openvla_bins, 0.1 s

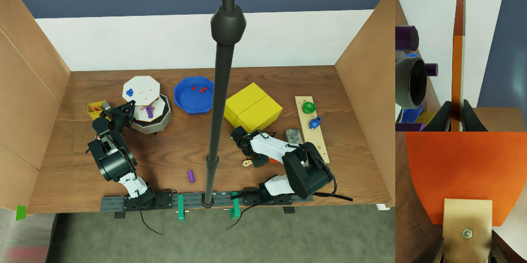R 292 119 1012, 46 27 85, 32 84 -44, 32. L -281 -119 954, 43 -79 43, 3 -46 -89, 8. Camera 992, 0 -47 -88

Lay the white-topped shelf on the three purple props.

128 128 128 128 128 128 0 128 128 128 128 128 128 0
